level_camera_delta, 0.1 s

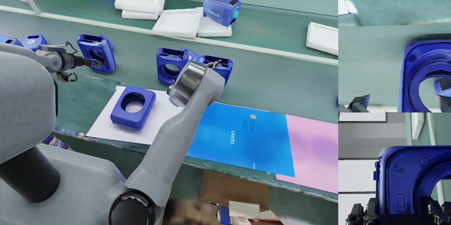R 263 680 728, 70 0 71, 0 100 -1, 49. L -381 713 778, 33 64 69, -93 9 35, 87. Camera 860, 1 84 54, 100 -1 0

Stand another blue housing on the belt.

R499490503502500499458 L500500500500500500501
